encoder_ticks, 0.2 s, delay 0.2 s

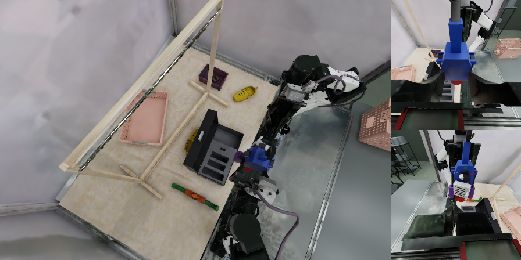R joints 38 48 73 -30 -60 -3, 64 -68 417, -14 99 -4, 99 14 -2, 0. L joints -45 49 77 -35 41 3, 85 65 417, 7 -99 -8, -100 -7 1, 62. Camera 206 209 1007, 14 -27 -95, -89 -46 0
2479,2593,2877,1706,1365,2011,0,1538,2607,2926,1653,2511,2087,62

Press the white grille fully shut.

2563,2701,2891,1823,1487,2028,0,1531,2606,2926,1652,2502,2086,22
